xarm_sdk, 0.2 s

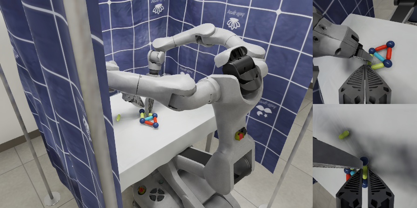R 460 46 26, -13 28 -95, 38 -87 -31, 18. L 493 66 65, -12 -51 -85, -60 72 -34, 0. Camera -465 763 889, 63 -53 -56, -65 -76 0
right.set_servo_cartesian([460.2, 45.8, 26.5, -161.9, 0.3, 23.5])
right.set_gripper_position(126)
left.set_servo_cartesian([493.1, 65.7, 64.8, -158.1, -23.1, -149.2])
left.set_gripper_position(0)

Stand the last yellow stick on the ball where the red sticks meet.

right.set_gripper_position(98)
left.set_servo_cartesian([492.7, 67.5, 57.7, -158.4, -22.8, -149.4])
